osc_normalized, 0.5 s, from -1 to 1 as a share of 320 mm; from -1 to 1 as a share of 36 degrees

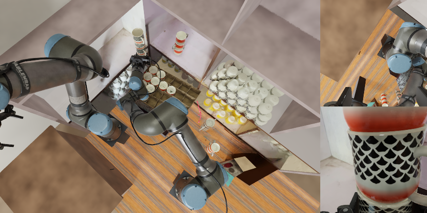R 547 462 489, 81 48 -35, 51 -86 0, 68. L -163 365 1017, 9 -15 -98, 86 50 0, 87. Camera 47 -66 1603, 23 17 -96, 59 -81 0

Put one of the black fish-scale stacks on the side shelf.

[0.095, 0.275, -0.065, 0.002, 0.001, 0.199, 0.37, 0.000, 0.000, 0.000, 0.000, 0.000, 0.000, -0.99]
